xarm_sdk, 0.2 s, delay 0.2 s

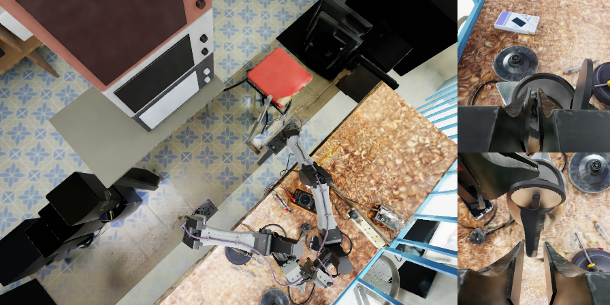R 375 -127 246, 80 -8 -59, -15 -99 -6, 23. L 487 -137 211, 9 -98 -18, -100 -9 1, 7. Camera 22 -125 1271, -13 13 -98, 68 73 0
right.set_servo_cartesian([375.0, -126.6, 245.9, -174.3, -53.6, -13.0])
right.set_gripper_position(228)
left.set_servo_cartesian([487.4, -137.3, 210.6, 177.9, -79.6, -82.9])
left.set_gripper_position(72)

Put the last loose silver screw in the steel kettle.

right.set_servo_cartesian([374.9, -126.4, 245.9, -174.2, -53.6, -13.1])
right.set_gripper_position(231)
left.set_servo_cartesian([487.4, -136.3, 207.7, 175.5, -79.1, -80.1])
left.set_gripper_position(312)
